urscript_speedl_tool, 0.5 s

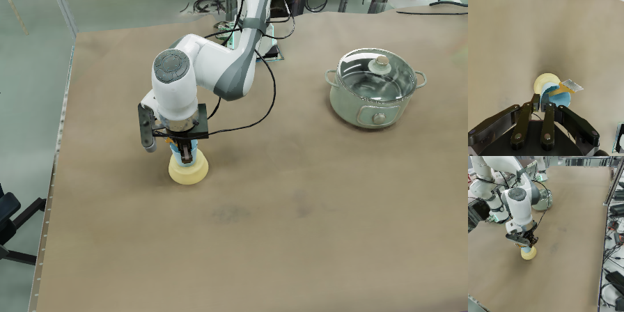R -129 868 608, -3 99 12, -21 -13 97, 3. Camera 989, 0 82 57, 100 0 0

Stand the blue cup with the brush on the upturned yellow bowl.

speedl(in_tool([0.001, -0.001, 0.000, -0.01, 0.00, 0.00]), a=5)
rq_move(151)
